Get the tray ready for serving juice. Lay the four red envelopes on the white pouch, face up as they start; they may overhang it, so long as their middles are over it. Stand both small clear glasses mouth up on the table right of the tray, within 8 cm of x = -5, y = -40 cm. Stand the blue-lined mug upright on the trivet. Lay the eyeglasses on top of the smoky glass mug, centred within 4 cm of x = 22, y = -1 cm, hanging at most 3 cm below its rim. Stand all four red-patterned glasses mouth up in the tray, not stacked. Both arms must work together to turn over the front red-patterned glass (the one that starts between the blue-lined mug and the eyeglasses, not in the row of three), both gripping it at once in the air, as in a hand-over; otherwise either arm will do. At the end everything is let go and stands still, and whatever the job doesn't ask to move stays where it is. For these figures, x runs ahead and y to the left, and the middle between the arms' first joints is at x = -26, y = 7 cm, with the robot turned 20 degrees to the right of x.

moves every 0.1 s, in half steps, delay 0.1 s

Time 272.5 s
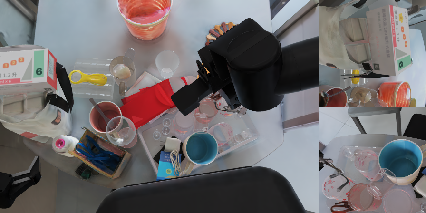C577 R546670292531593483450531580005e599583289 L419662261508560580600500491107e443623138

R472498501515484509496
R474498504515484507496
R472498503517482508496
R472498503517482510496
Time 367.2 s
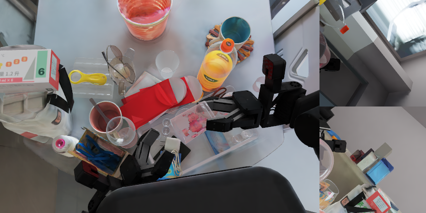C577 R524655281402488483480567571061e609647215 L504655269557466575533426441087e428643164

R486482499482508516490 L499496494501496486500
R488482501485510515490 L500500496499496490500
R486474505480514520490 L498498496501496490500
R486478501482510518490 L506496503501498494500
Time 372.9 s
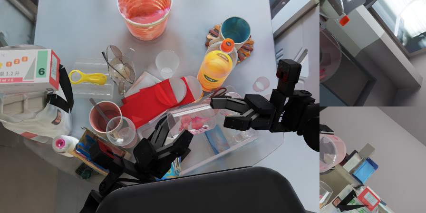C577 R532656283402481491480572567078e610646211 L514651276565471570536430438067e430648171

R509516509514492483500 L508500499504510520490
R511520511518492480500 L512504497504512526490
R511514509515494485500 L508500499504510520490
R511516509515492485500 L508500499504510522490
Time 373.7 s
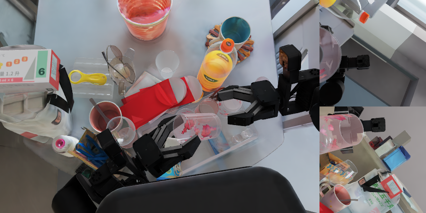C577 R536664287403510479489559580078e617641221 L519654274581493559546445430067e417644178

R509514509516492483500 L508500499504510520490e486498519
R509514509516492483500 L506500501504508520490
R511520509520492480500 L510512499504512526490
R509514509516492483500 L510504499504510520490
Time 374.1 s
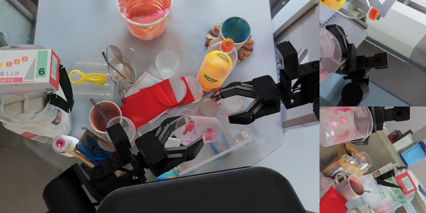C577 R539668289406525476491550586078e620638225 L521656273585507552549454426067e414644183

R509512509513492485500 L510508499504510518490
R511516509518492482500 L514518495504512522490
R509514509518492484500 L512516499504510522490
R507514509516492483500 L514512497504510520490
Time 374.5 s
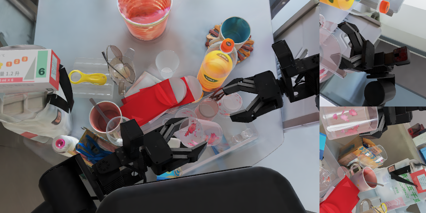C577 R541672291412540475492541591078e623635228 L523660272587520546550463422067e412644189

R511518511518492482500 L516516498504512522490
R509514509518492484500 L514514497502510520490
R509516509516492483500 L514512499504510520490
R509518509518492482500 L516516498504512522490
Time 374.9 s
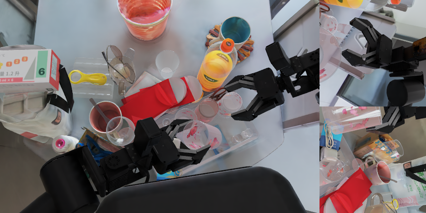C577 R544676293419553475492531595078e625633231 L526665271585534540549471418067e412645196

R509514509516492483500 L516512500504510520490
R507518509516492483500 L516512501504510520490
R505524511518492482500 L518516498504512522490
R501522506516492483500 L516512500504510520490
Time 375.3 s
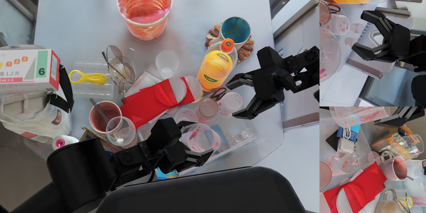C577 R546680295428566479490521597078e626630233 L528670270581547533547480414067e415647204

R497522506513492487500 L516508501502510516490
R493524505513492487500 L514508501502510516490
R492526503513494487500 L514512501502508516490
R492524503513494487500 L514512499502508516490e529510531
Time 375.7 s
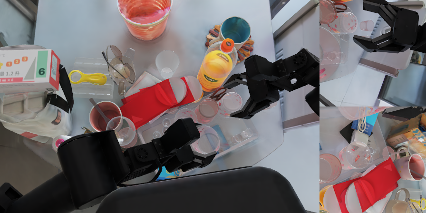C577 R546685297437575482487512598078e626630235 L530673269576558528543487411067e420649213

R492526503511494487500 L512512499502508516490
R490526503511494489500 L514512499502508516490
R488526503511494489500 L514514501502508516490
R488524501509494491500 L514512501503508514490
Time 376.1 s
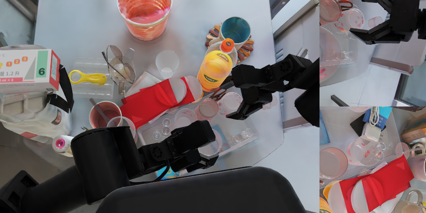C577 R545691297445583487484505599078e625630237 L532677268570567525539493408067e426650219

R490516501507496495500 L510516501503506514490
R494510501507498495500 L508522501503506512490
R496510504507498495500 L510526499501506512490e509490535
R492508501 L508526499501506512490e509490535
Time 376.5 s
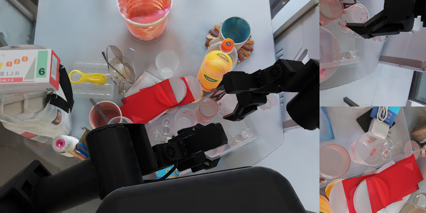C577 R544695298450586489481501598078e624631238 L534681267565573522535497406067e430650225

R494504501 L503526506503504508490
L502528504
L500530500
L498532500
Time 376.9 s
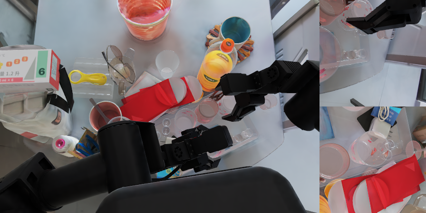C577 R544696298451586490481501598078e624632238 L536686268562575522533500406067e430649229

L498532502500502502490
L498532500e493492511
L498524502
L496524504
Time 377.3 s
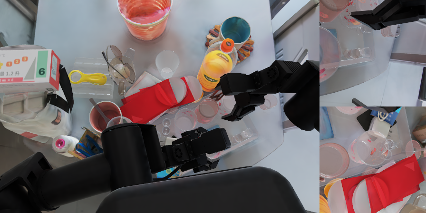C577 R543696298451586490481500598078e623632238 L536692267562576521532500405067e428648229

L498526504
L496528502
L496524502
L498522502
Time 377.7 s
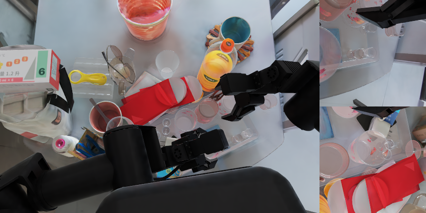C577 R543696298451586490481500598078e623632238 L536697268562576521532500405067e427648229

L498520502
L498518500
L498518502
L498516500
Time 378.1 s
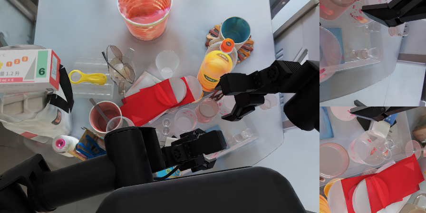C577 R543696298451586490481500598078e623632238 L536700268562576521532500405067e427648228

L498514500
L498512500
L498512500
L498512500
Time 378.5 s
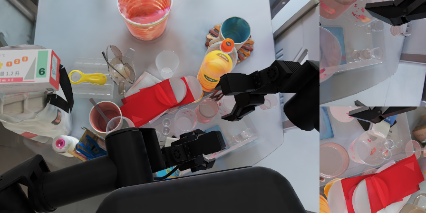C577 R543696298451586490481500598078e623632238 L535703268562576521532500405067e427648228

L498512500
L498512500
L498512500
L498512500
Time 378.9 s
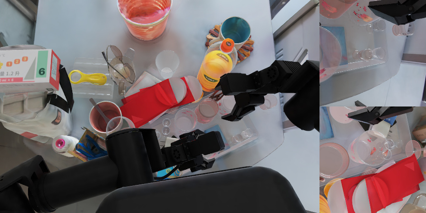C577 R543696298451586490481500598078e623632238 L535705268562576521532500405067e427648228

L500512500
L500510500
L500508500
L500508500
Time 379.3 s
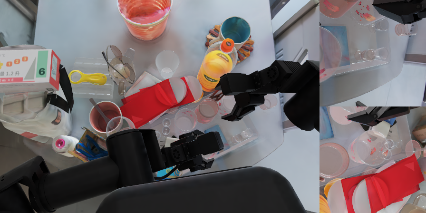C577 R543696298451586490481500598078e623632238 L535707268561576521532500405067e427648228

L500508500
L500506498
hold
hold
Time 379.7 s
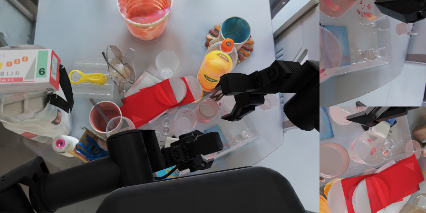C577 R543696298451586490481500598078e623632238 L535708268561576521532500405067e427648228

hold
hold
R494508499 L500500500500500502515
R490516497 L500500500500500502515
R486524495 L502498502500500500512
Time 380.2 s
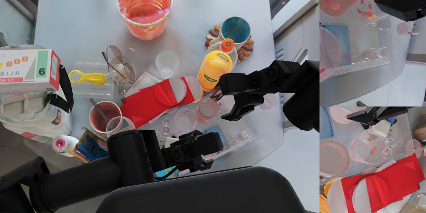C577 R543697298451586491481500598078e623633238 L535708268561576521532500405073e427648228

R484526495
R484526495
R486520495
R488520495 L494494499
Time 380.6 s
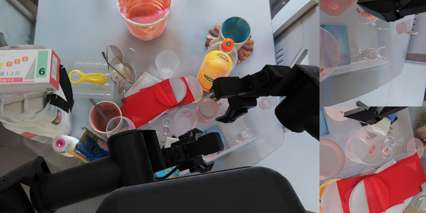C577 R540701297451586490481500598078e620635239 L535708268561576521532500405080e427648228

R486522497 L490490497
R484526495 L488488499
R486520495 L490492499
R492514495 L488488499
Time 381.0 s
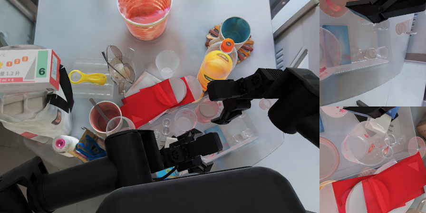C577 R538706297451586490481500598078e618637239 L534706267561576521532500405080e426648227

R494510499 L482482496
R494510497 L480476496
R494508497 L480476496
R496508498 L482480496
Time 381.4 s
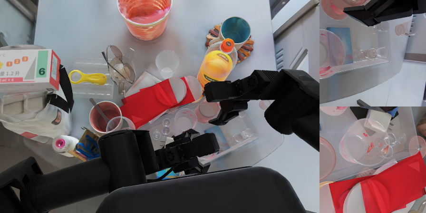C577 R536708297451586490481500598078e617638239 L531702266561576521532500405080e423647227

R496504498500500498470 L484480497500498498500
R498502498500500498470 L486476495500496496500
R496500498500498500478 L487474493498496496500
R498500498500498500488 L487476493498498496500
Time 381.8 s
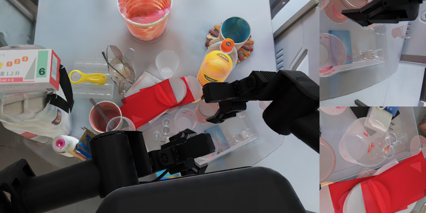C577 R536709297451587490481500598061e616639239 L529697265563575522533499406080e420646225

R500500498500500500488 L486474495501498494500
R500500498500500500488 L487474493
L490480495500498496500
L492480497500496496505
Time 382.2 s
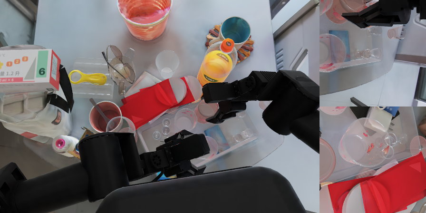C577 R536709297451587490481500598061e616639239 L527692264565573522534498406080e417644223

L491476493499496494505
L491472493499496494500
L490474495499496494500
L492474495499496492500
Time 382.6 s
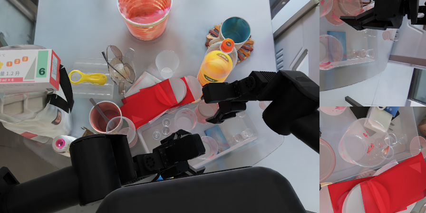C577 R536709297451587490481500598061e616639239 L526687263567570523537496407084e414644220

L490472495501496492500e488500473
L491472493501496494500e490500473
L493478491499496494500
R500494500 L492478495499496494500
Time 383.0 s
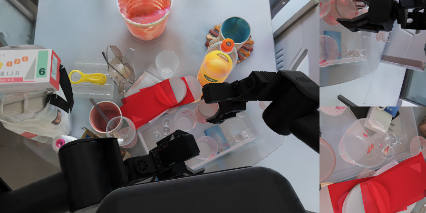C577 R536709297451587490481500598061e616639239 L524681262570566525539494408084e412643216

R500488500 L490476495499496492500
R500486502 L490472495499496490500
R500486502 L488474495499494490500
R500484502 L490474495499494490500
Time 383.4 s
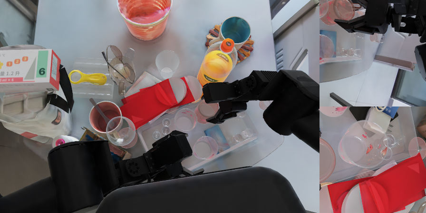C577 R536707296451587490480500598061e617638239 L523675262574562527541491409084e409642213

R500486502 L493480493499496492500
R500480502 L492488497499496492500
R500472502 L494492499499496492500
R500468504 L492496497499496494500
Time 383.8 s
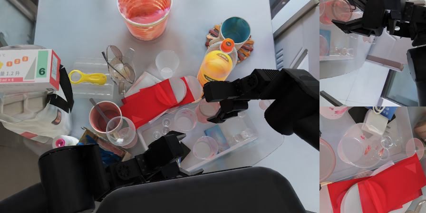C577 R536704296452587490480500598061e618637239 L522671261577557529543488410084e406640209

R500468504 L492496497499496492500
R500466504 L494494497499496492500
R498466504 L492498499499496492500
R498476504 L494500499499496494500
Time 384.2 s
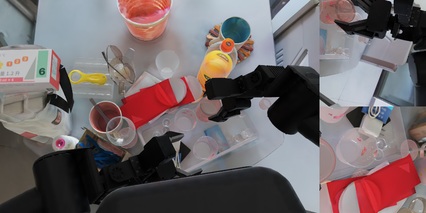C577 R536698296452587490480501598061e619636240 L521669261580552531544485412084e404638205

R500476504 L492504499498496496500
R500472504 L494500499499496494500
R500466504500502502490 L492502499499496492500
R498466504 L492502501499496492500
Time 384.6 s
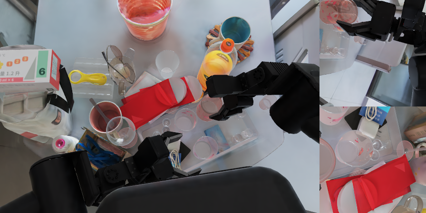C577 R536693296451587490481501598061e620635240 L520668262582548533545482413084e402636202

R500468504500500502490 L492504499499496494500
R498466502 L494502499499494492500
R500474504500502502490 L494502499499496494500
R496476502495502508490 L492504499497496492500
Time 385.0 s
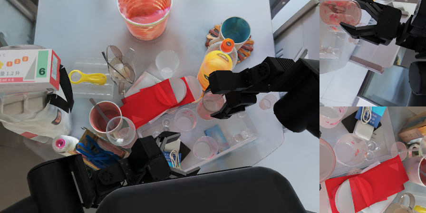C577 R536687296450586489481501598061e621634241 L520667262583543535547479414084e401635199

R496474498491504509490 L492498501497494488500
R496470498491506511490 L490502499497492486500
R494476497493504509490 L490502499499494490500
R490478495487506515490 L488502499497492486500
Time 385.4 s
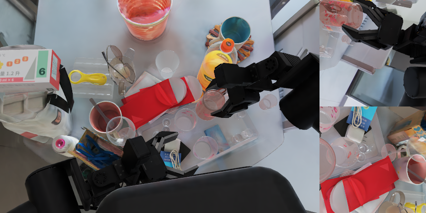C577 R535682295445582486483505598061e621634240 L519666262585535538548474416084e400634195

R487474491480510522490 L488494503498488478500
R494484497487508515490 L490504499495492486500
R492484495485508515490e486520481 L490504497495492486500
R487476491480510522490e482526476 L488494503498490478500
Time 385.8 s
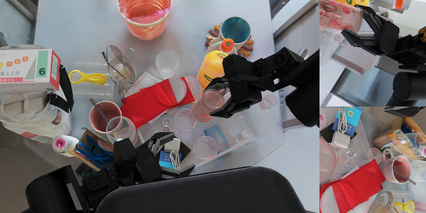C577 R533678294435573481487514598061e620636238 L517664263587524544550467420084e400633191

R490484495486510517490 L490504497497492486500
R494486495484510517490 L490502499497492486500
R489478491478510522490 L490492503498490478500
R494484495484508517490 L490500501498492484500e515508473
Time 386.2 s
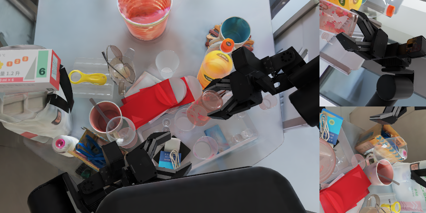C577 R530674292424561477490525596061e617639234 L515662264586512549549460423084e401633187

R492484495486508517490 L492500499496492484500e519510472
R489478491480510522490 L490494503496488478500
R493484493484508517490 L492500499498492484500
R494484495484508517490 L492500499498492484500
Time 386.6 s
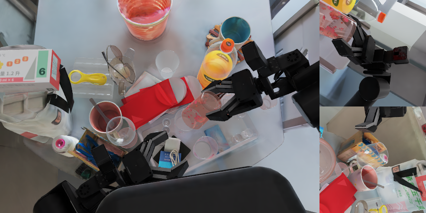C577 R529670290416548475492535593061e614643230 L513661265584501554548452427084e404635182

R491476491480510522490 L488494503498488478500
R493484493484508517490 L492500501498492484500
R493484493484508517490 L494500499498492484500
R489476491480510522490 L490492503498490478500
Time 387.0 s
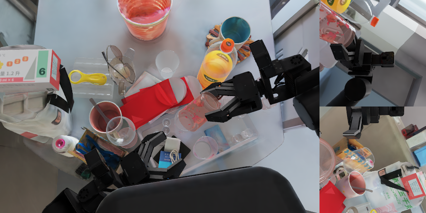C577 R527666288409534475492544589061e611645226 L511660265580491559546446430084e408637179

R493484493484508517490 L494498499496492484500
R492484495484508517490 L494498499498492484500
R491476493480510522490 L490492501498490476500
R493484493484506517490 L494500497498492484500
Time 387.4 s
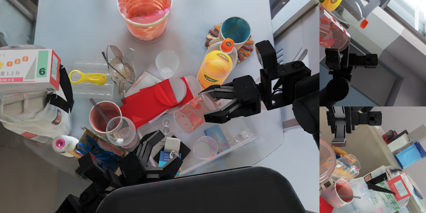C577 R525662287404519477491554584061e607648222 L509657266574480564542439433084e412639176

R495484493484508517490 L496500498498492484500
R491476491480510524490 L492494501498490478500
R493484493484508517490 L496498500496492484500
R492484495484508517490 L494496499496492482500
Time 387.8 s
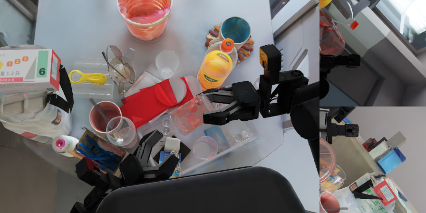C577 R523658285402504481487562578061e602651217 L507656267567472569537433436084e417642173

R491476493480510522490 L490492501498490476500
R493484493484508517490 L496498498498492484500
R493484493484508517490 L496498498497494486500
R491474493480510522490 L492494501498492480500
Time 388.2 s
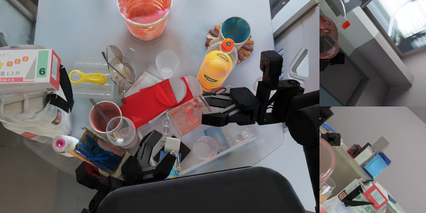C577 R522655284401490487484569571061e597653213 L505655267558464573532428439084e422644171

R493480493484506519490 L496498500497494486500e530506483
R495482493486508517490e492500479 L500500498499496490500e524504484
R493478493482510522490e490498473 L494498499499494492500
R495486491482508518490 L501496506498496496500
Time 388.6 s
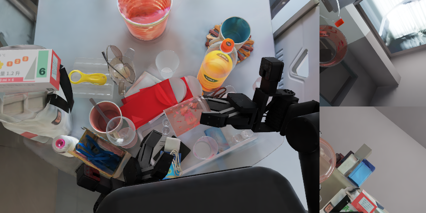C577 R520650282403475495478574564061e593654208 L504654268551459575527424440084e427645169

R494490495487504513490 L509494511
R498494498495502506490 L513490515
Re522492500 L513488515
Re530490505 L513490515
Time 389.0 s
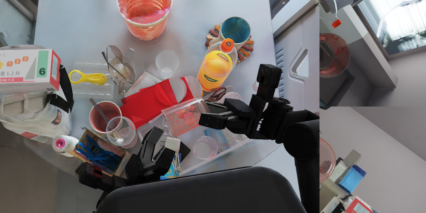C577 R519648282405468500474576559061e591654205 L505653270550459576527424441084e428646169

R500504498 L511490513
L511490511
L507494507
Re522492504 L508494505
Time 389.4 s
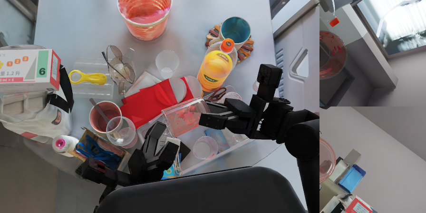C577 R519649281405469500474576559061e594653205 L507651273550459576527424441084e430647171

Re526492504 L507494507
R500504498 L509494509
L509494507
L507494507
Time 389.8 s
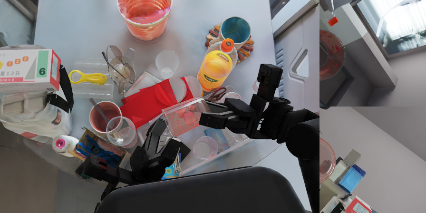C577 R519649282405468499474576559061e596652206 L508650274550459576527424441084e430648172

L507496507
L507494507
Re520492504 L507494507
Re520492504 L508494505
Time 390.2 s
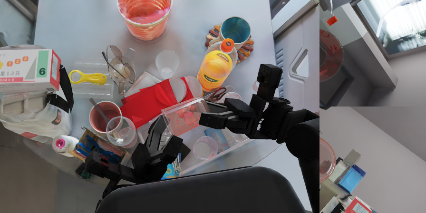C577 R519648282405468500474576559061e597652206 L508649276550459576527424441084e431649173

L506496503
L506496503
L508496505
L509494507
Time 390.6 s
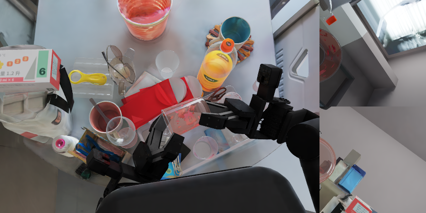C577 R519649281405468499474576559061e599651206 L509649277550459576527424441084e431649173

L509494507
L506496503
L504498500500500498469
L502498498500500498469
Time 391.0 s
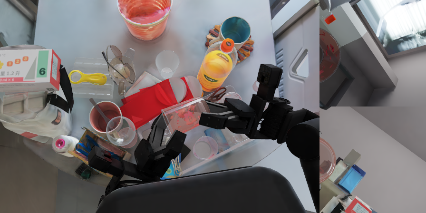C577 R519649282405468499474576559061e599651207 L510648278550459576527424441080e432650174

L502500498500500500478
L502500498500500500487
L502500498500500500487
L502500498500502500487
hold
Le505500494
Le507500495
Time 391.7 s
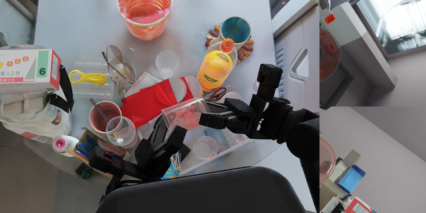C577 R519649282405468500474576559061e599651207 L510648278550459576526424441067e432650174

hold
hold
hold
R500500500500500500519
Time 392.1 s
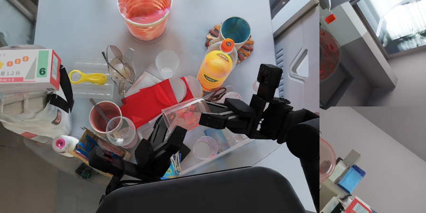C577 R519649282405468500474576559061e599651207 L510648278550459576526423441067e433650173

R500500500500500500519
R500500500500500500515
L496498504
L496498504
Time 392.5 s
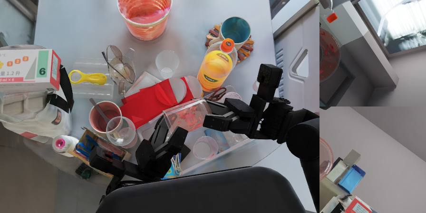C577 R519649282405468500474576559078e599651207 L511648278551459576526424441067e433650173

L496500502
L498500502
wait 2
R510504501
R522506500
R530512501 L500502502500500502490
R530514503 L502502502499500506490
